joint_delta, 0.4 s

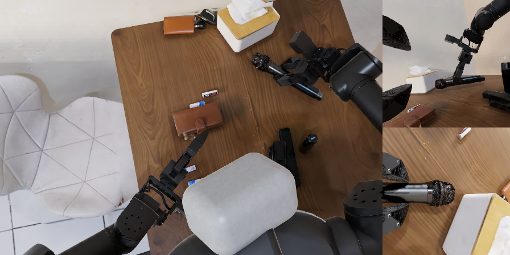R joints -37 -49 47 -66 -30 27 37, 545 -352 33, 42 38 -83, 67 -74 0, 36. L joints -26 46 -83 -107 -60 21 18, 377 -47 160, 59 -80 -9, 7 16 -98, 60. Camera 18 96 1408, 30 -9 -95, -29 -96 0

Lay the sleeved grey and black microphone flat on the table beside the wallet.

R499515505533510478503464 L501500500500500501499501
